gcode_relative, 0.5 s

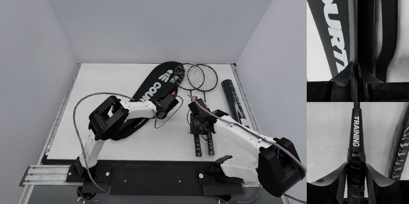R 202 -214 59, 42 -1 -91, 1 -100 1, 26. L 367 22 38, 74 13 -66, -52 -52 -68, 8. Camera -163 -7 854, 57 1 -82, 1 -100 -1

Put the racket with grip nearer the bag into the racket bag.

T1 G91 G1 X0.3 Y0.2 Z0.1 A0.1 B-0.1 C0.0 S0.0
T2 G91 G1 X-0.5 Y-0.1 Z0.1 A-0.1 B-0.1 C0.0 S0.0
